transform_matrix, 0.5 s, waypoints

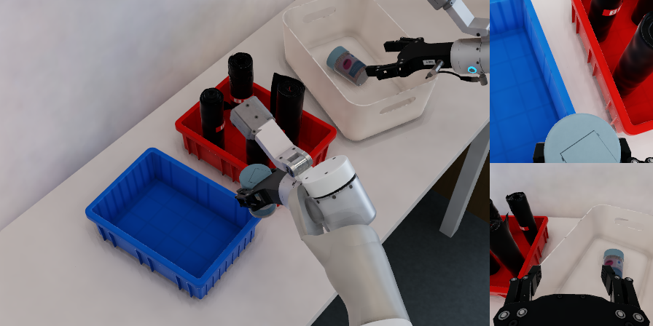R 620 -182 167, 86 19 -47, 18 -98 -6, 71. L 595 174 173, 67 -22 -71, -20 -97 11, 48. Camera 161 683 1048, 42 -47 -78, -74 -67 0
right matrix: 0.469 0.180 0.865 0.620 0.030 -0.982 0.189 -0.182 0.883 -0.063 -0.465 0.167; gripper: 0.071
left matrix: 0.719 -0.196 0.667 0.595 -0.064 -0.974 -0.217 0.174 0.693 0.113 -0.713 0.173; gripper: 0.048

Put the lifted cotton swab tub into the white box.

right matrix: 0.125 0.403 0.907 0.502 0.039 -0.915 0.402 -0.066 0.991 -0.015 -0.130 0.182; gripper: 0.072
left matrix: 0.808 -0.355 0.470 0.568 -0.127 -0.884 -0.450 0.041 0.575 0.304 -0.760 0.208; gripper: 0.003
